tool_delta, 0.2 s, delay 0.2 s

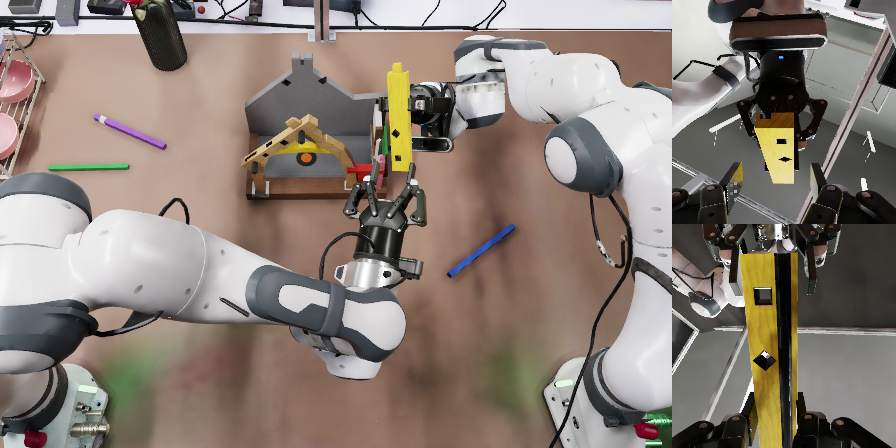R 118 745 603, -41 -71 -58, 91 -31 -26, 33. L 108 796 508, 20 -21 96, -92 30 26, 59. Camera 1147, 1 89 45, 100 -1 0

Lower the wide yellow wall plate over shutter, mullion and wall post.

R500500500499501500467 L500499516499501499501
